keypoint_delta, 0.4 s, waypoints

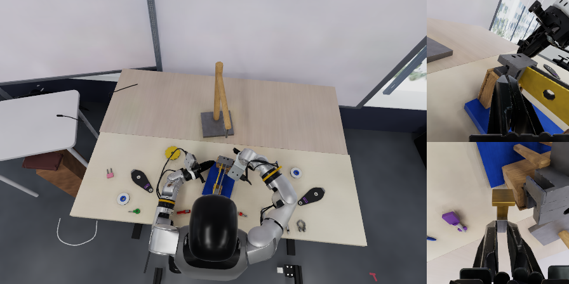R 139 955 445, -1 93 36, -85 -20 50, 10. L 16 953 432, 88 1 47, 45 -34 -83, 0. Camera 1041, 2 87 49, 100 -2 0

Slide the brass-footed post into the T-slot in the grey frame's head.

R499493502488496511505498500 L501497501501499498502499499
